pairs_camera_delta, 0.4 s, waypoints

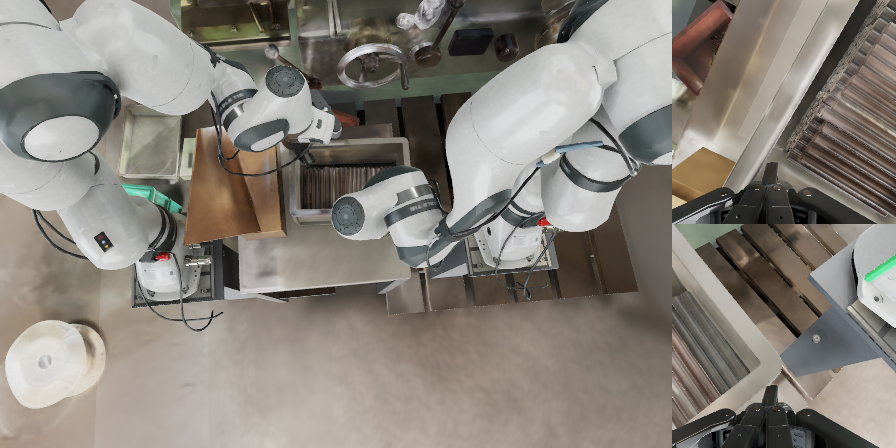R 168 -14 1020, 43 0 90, 76 54 -36, 0. L -93 -181 1070, 0 21 98, 53 83 -18, 0. Camera 1126, -1 -23 -97

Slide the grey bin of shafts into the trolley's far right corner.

R: position x=+4 y=-40 z=+5 rotation rx=+1.8 ry=-0.7 rz=-0.8 grip=+1 | L: position x=-30 y=-21 z=+6 rotation rx=-0.5 ry=-1.4 rz=-1.8
